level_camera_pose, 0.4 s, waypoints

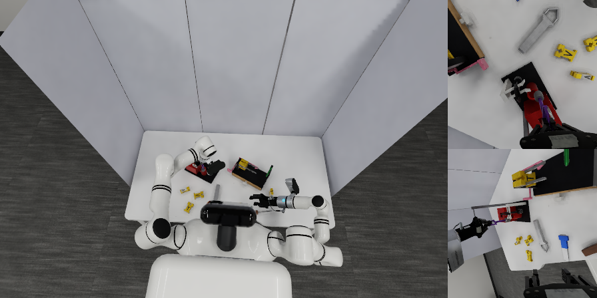R 155 1251 392, -79 57 21, 48 80 -37, 46. L -124 1276 618, -17 96 24, -83 0 -56, 5. Camera 1458, 0 88 48, 100 0 0
R539813348421557521548580463046 L469819405483596524417500444005

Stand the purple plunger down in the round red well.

L469820408484595526414500448000
